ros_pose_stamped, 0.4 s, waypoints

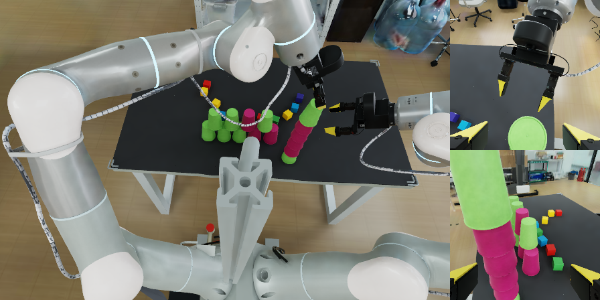R 470 -269 239, 22 85 -48, 97 -26 -2, 84. L 448 -188 376, 3 -54 -84, -100 -8 1, 72. Camera -90 49 962, 50 3 -86, 6 -100 0
right_pose: {position: {x: 0.4696, y: -0.2693, z: 0.2392}, orientation: {x: -0.685, y: -0.519, z: -0.401, w: 0.317}}
right_gripper: {position: 0.0840}
left_pose: {position: {x: 0.4479, y: -0.1875, z: 0.3756}, orientation: {x: 0.706, y: -0.650, z: 0.203, w: 0.195}}
left_gripper: {position: 0.0718}

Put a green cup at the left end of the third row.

right_pose: {position: {x: 0.4345, y: -0.2415, z: 0.2403}, orientation: {x: -0.655, y: -0.503, z: -0.444, w: 0.348}}
right_gripper: {position: 0.0843}
left_pose: {position: {x: 0.4491, y: -0.1901, z: 0.3753}, orientation: {x: 0.707, y: -0.650, z: 0.204, w: 0.192}}
left_gripper: {position: 0.0716}
